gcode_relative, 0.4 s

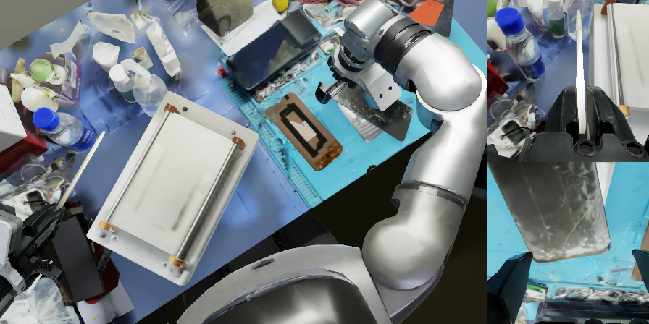R 281 -256 37, 0 0 -100, -34 94 0, 81. L 219 229 167, 57 -58 -58, -70 -71 1, 7. Camera 90 3 724, 17 -7 -98, -37 -93 0

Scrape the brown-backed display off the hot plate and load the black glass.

T1 G91 G1 X0.2 Y-0.6 Z6.4 A0.0 B0.0 C0.0 S81.4
T2 G91 G1 X0.0 Y0.0 Z0.0 A0.0 B0.0 C0.0 S0.0
